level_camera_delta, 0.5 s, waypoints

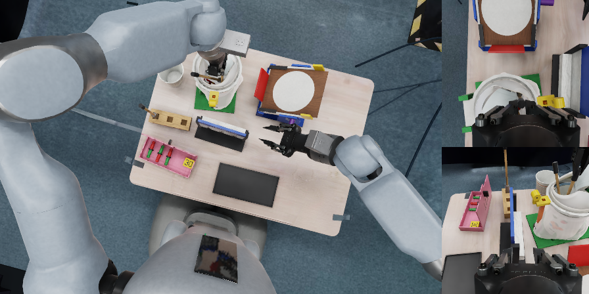R 128 917 81, -63 74 24, 35 -1 94, 34. L 5 884 261, 14 99 -3, -26 0 -97, 13. Camera 1138, 0 100 5, 100 0 0

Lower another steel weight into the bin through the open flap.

R500500500500500500501 L498506501501500500513
